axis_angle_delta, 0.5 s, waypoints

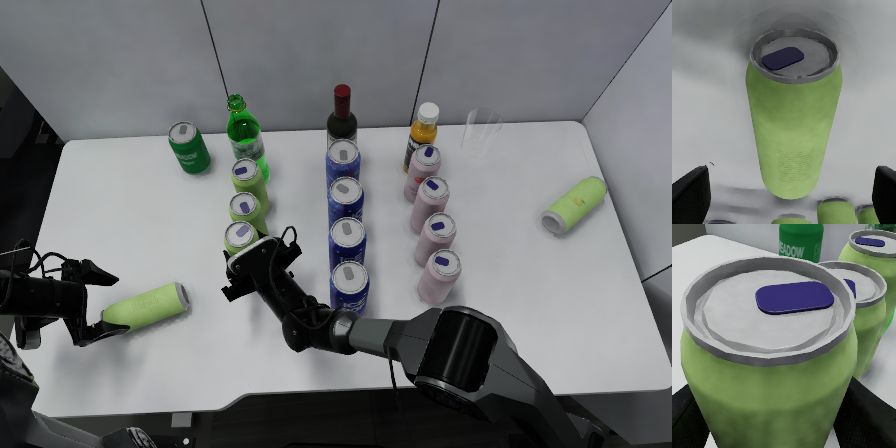R 345 169 115, 76 55 -34, 59 -81 0, 57. L 253 390 92, 18 -47 -87, 93 36 0, 87. Camera -3 11 870, 46 -1 -89, -2 -100 0

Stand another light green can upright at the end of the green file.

right position: 0.0 0.2 -1.3; rotation: 0.92 -0.01 -0.39 0.5; gripper: 4.2
left position: 0.4 -0.8 -3.2; rotation: 0.62 -0.78 0.05 0.4; gripper: 8.8
